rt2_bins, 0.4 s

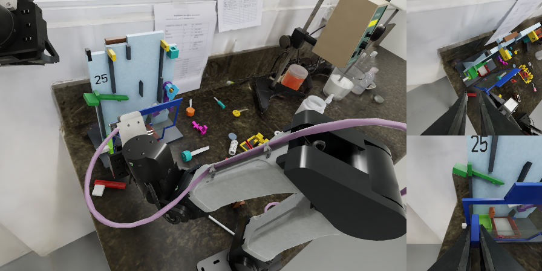R 325 -42 158, 94 18 -28, 19 -98 -1, 10. L 384 57 341, 46 -43 -78, -32 -90 30, 17. Camera -34 6 597, 54 -41 -74, -41 -89 20

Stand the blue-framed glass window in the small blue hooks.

0 141 130 112 124 128 129 255 128 128 128 128 128 128 209
